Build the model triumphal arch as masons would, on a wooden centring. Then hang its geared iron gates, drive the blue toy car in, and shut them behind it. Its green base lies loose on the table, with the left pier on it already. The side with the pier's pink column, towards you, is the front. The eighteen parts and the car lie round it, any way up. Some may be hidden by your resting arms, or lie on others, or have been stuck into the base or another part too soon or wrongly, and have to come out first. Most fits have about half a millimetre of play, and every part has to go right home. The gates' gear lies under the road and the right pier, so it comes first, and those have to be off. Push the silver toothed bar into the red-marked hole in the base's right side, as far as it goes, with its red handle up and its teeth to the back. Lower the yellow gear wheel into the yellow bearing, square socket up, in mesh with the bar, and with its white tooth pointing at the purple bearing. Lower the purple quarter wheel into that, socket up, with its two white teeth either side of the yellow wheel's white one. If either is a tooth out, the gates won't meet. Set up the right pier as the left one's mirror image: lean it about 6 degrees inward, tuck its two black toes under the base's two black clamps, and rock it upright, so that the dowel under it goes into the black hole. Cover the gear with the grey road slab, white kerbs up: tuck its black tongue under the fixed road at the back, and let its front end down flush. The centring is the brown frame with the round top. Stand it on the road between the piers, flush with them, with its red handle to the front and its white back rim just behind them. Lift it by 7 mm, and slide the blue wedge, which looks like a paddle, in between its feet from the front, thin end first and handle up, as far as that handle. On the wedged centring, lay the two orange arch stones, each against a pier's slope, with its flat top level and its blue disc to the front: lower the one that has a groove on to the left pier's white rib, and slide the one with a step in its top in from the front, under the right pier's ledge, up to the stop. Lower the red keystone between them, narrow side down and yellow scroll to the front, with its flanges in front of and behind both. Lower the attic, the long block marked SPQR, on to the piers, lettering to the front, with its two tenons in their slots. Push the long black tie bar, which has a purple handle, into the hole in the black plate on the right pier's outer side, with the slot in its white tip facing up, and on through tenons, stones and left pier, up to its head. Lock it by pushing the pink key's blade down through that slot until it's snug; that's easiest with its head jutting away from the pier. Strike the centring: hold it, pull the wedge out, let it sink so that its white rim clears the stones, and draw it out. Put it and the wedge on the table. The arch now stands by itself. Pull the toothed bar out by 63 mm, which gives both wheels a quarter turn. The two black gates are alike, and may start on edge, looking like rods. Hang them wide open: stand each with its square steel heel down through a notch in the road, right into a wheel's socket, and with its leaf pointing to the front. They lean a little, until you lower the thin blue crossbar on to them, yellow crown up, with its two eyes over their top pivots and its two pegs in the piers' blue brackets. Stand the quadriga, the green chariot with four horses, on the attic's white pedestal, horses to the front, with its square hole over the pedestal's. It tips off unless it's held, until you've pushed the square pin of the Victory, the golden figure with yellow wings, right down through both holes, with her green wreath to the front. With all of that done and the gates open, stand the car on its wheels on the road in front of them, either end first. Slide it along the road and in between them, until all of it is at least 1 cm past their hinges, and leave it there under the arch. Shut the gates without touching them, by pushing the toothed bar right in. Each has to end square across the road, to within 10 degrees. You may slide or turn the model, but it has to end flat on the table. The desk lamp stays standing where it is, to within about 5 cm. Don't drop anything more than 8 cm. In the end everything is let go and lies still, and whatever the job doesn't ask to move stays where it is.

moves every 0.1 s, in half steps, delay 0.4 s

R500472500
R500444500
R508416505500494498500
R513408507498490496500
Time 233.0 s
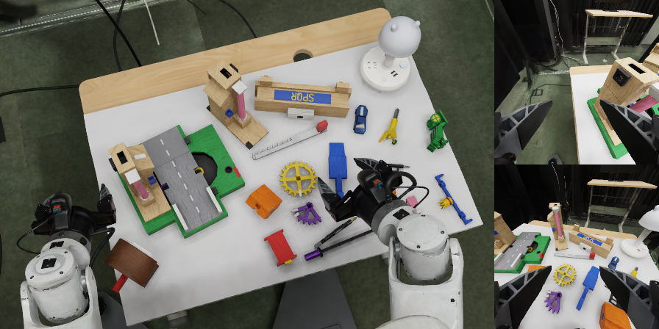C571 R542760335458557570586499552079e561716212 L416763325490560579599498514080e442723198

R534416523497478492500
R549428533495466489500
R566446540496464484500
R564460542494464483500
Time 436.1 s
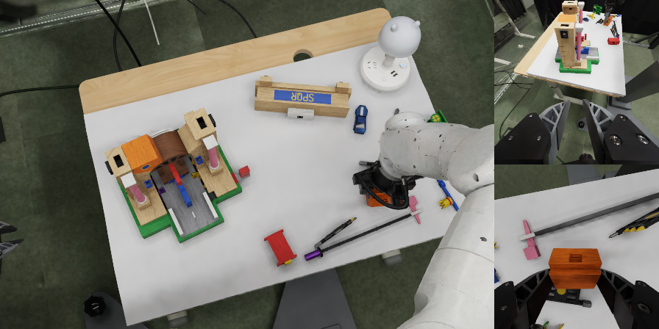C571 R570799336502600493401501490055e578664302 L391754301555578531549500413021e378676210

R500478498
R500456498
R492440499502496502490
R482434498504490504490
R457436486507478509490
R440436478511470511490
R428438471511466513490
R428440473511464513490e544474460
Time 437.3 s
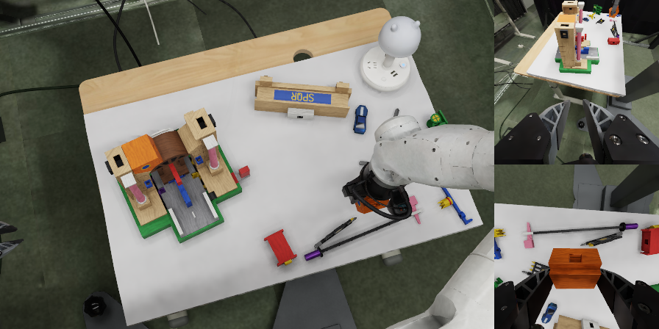C571 R557779329496600499407496464055e588650295 L391754301555578531549500413021e378676210

R429456483511466513490
R433462484509468511490
R455474490505478507490
R450476493505476507490e498498504
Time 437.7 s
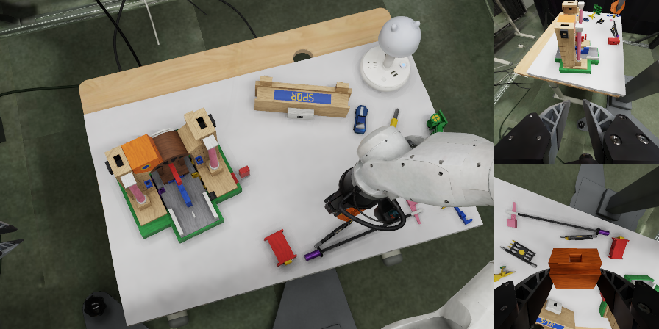C571 R543769323487599504420492441055e594647289 L391754301555578531549500413021e378676210

R440474494509470509490e493498507
R453482489505478509490
R453484491503476506490
R438478500507468509490
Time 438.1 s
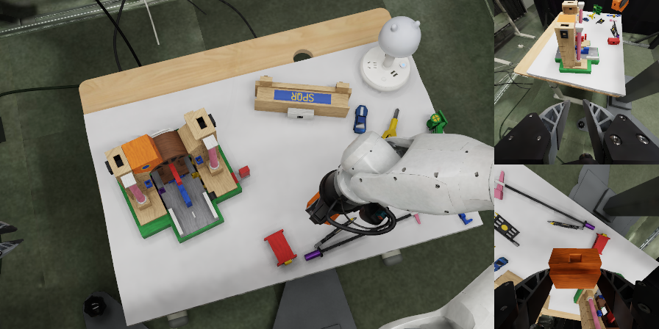C571 R530762321479598506436491424055e594644289 L391754301555578531549500413021e378676210

R450484499507476507490
R452490499505478507490
R438488500507470509490
R451490503506476505490
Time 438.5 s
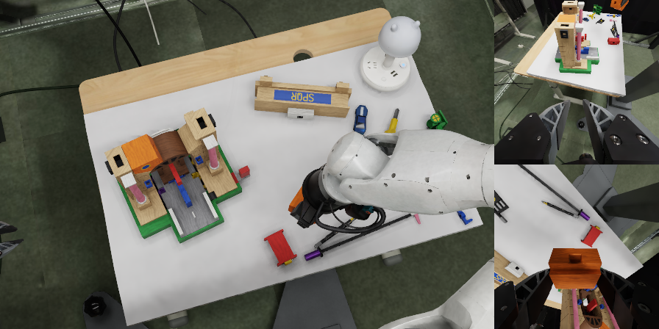C571 R521759320473596506450491414055e592644291 L391754301555578531549500413021e378676210

R453494504506476505490
R439492508507470509490e465504527
R451494507505476507490e472506521
R453500508506478505490
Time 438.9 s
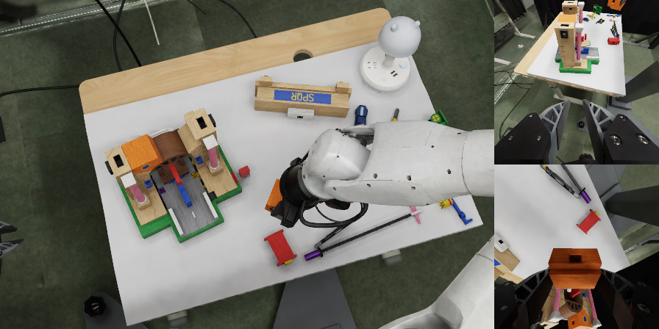C571 R509756320466594505466493406055e586642296 L391754301555578531549500413021e378676210

R439500512507472507490
R447498511505476507490
R451502509506476505490
R440502514507472507490
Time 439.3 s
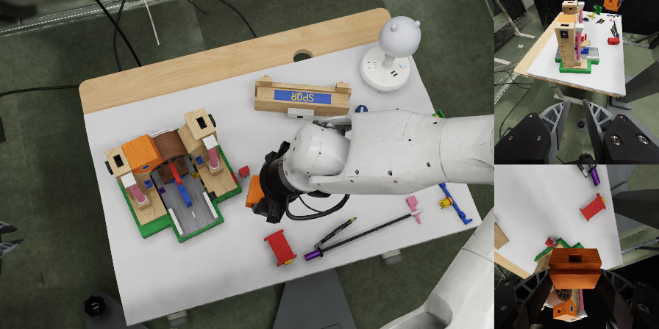C571 R498754322460592503485497401055e579642301 L391754301555578531549500413021e378676210

R447500513505476507490
R448504515506476505490
R440504518507472507490
R444504517507476507490
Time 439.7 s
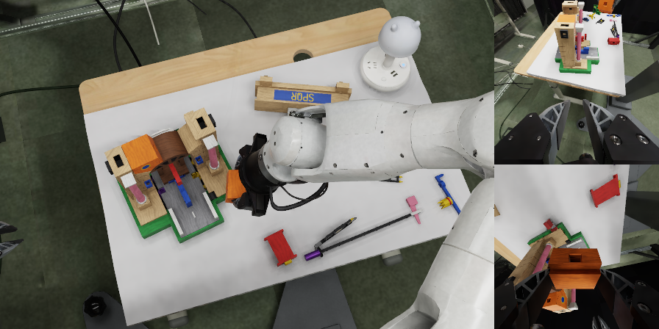C571 R488753325455590500501501400055e572642305 L391754301555578531549500413021e378676210

R457508512506480505490
R463508513504482502490
R465506513504486502490
R471506509504488502490
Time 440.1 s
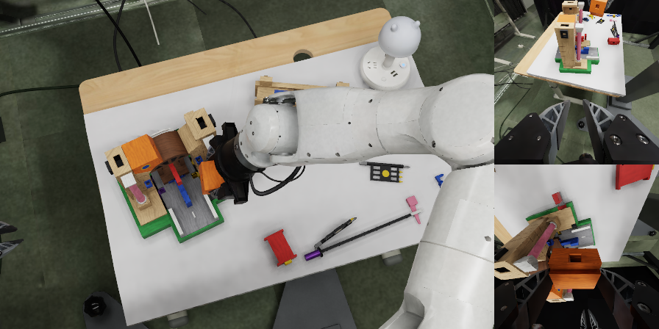C571 R476753328451587496518506402055e562644309 L391754301555578531549500413021e378676210

R482506504502492502490
R489508507
R495510508
R497510508500496500490
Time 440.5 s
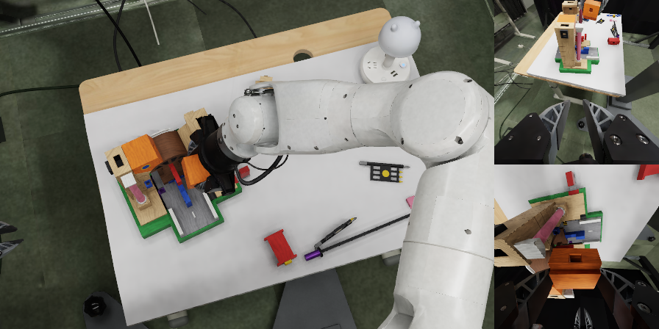C571 R469754331449586494529510405055e555646311 L391754301555578531549500413021e378676210

R497508508
R497508510
R495510508
R495508506
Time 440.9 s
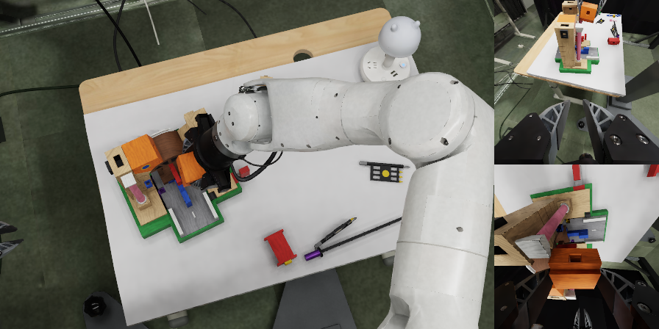C571 R467756333448585493531511406055e553648311 L391754301555578531549500413021e378676210

R498504502
hold
hold
hold
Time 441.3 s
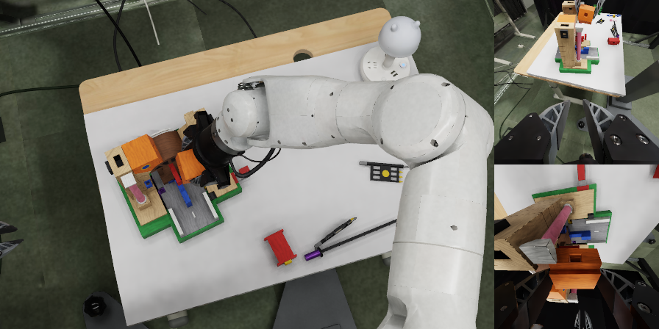C571 R467757335448585492532511406055e551649312 L391754301555578531549500413021e378676210

R498500504502498498490
R495502508
R497502506
hold
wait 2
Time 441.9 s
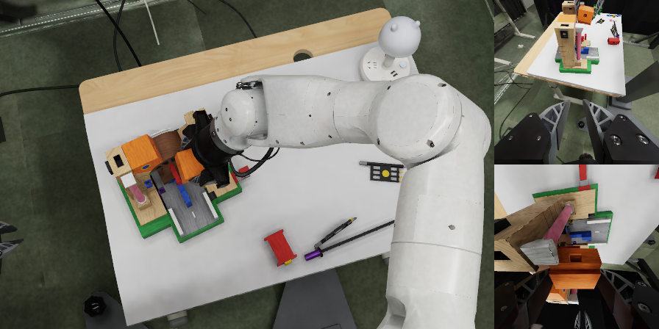C571 R466757335449586492533511406055e550650312 L391754301555578531549500413021e378676210

R498500504
R497500506
R495500508
R495500508
R496500504
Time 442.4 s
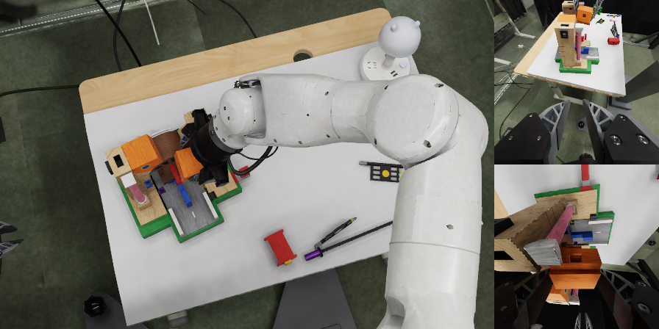C571 R466758336449586493533511406055e549650312 L391754301555578531549500413021e378676210

hold
hold
hold
R498502500500498498490
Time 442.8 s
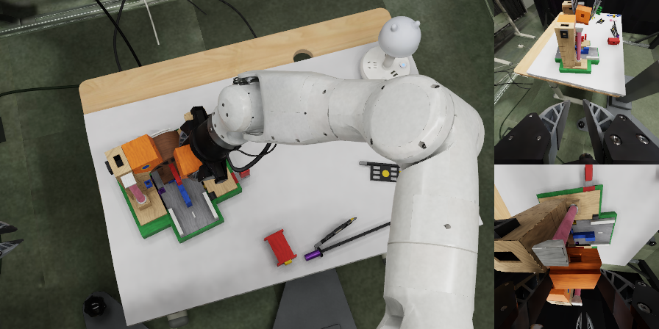C571 R465758337449586493533512406055e549650312 L391754301555578531549500413021e378676210

R500504500
R502504502496494498490
R502502502492488495490
R502502504492488495490
R502500504494488495490
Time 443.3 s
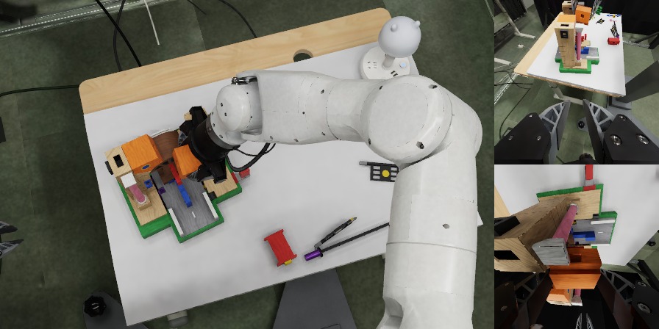C571 R465758337450586492534511407055e547651312 L391754301555578531549500413021e378676210

R502500504494488495490
R502500504492488495490
R500500504496494498490
hold
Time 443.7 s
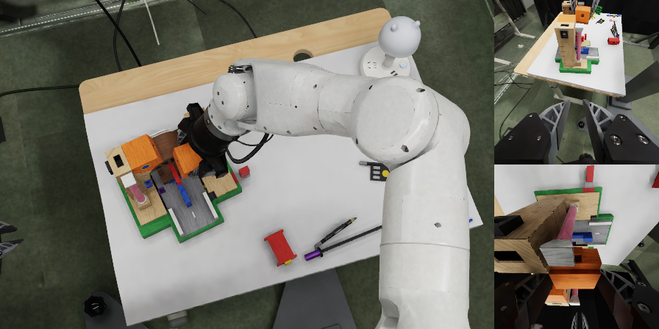C571 R466758338453587484541506409055e544652312 L391754301555578531549500413021e378676210

hold
hold
R495500512
R490500521
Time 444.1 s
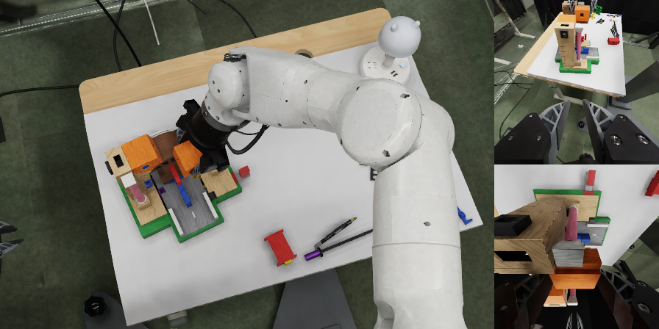C571 R466758338456587478547501412055e541653312 L391754301555578531549500413021e378676210

R485500527
R485500527
R488500521
R490502517
R491500515
